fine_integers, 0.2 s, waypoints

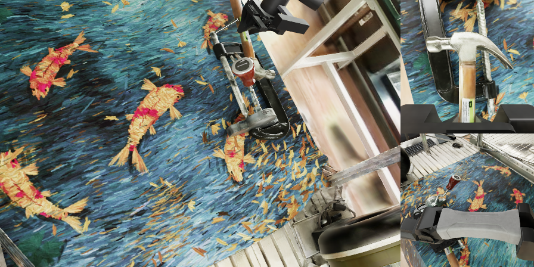R 363 303 69, 28 -18 -94, -21 -97 13, 27. Camera 804 -371 766, -23 50 -84, 39 83 38
36285,30349,6931,29356,-2787,4437,2710

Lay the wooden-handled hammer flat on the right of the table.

36615,30974,10279,29723,-3046,5469,0
